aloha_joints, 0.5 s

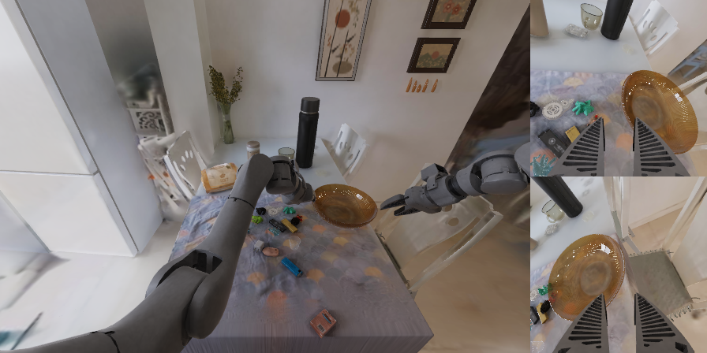R joints -20 -52 -2 -73 83 -78 -16, 638 -436 141, 54 21 -82, -16 -93 -34, 49. L joints 16 -16 15 -77 -49 64 40, 691 -134 141, 58 -37 -72, -16 -92 34, 50. Base. Head 0 33. Camera 48 26 664, 84 -1 -54, 0 -100 0
[0.285, -0.271, 0.270, -1.345, -0.847, 1.119, 0.705, 0.41, -0.342, -0.915, -0.032, -1.276, 1.448, -1.357, -0.276, 0.41, 0.000, 0.000, 0.000, 0.000, 0.574]

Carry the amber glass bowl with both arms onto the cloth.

[0.285, -0.271, 0.270, -1.345, -0.847, 1.119, 0.705, 0.42, -0.342, -0.915, -0.031, -1.276, 1.448, -1.358, -0.276, 0.41, 0.024, -0.006, 0.003, 0.000, 0.574]
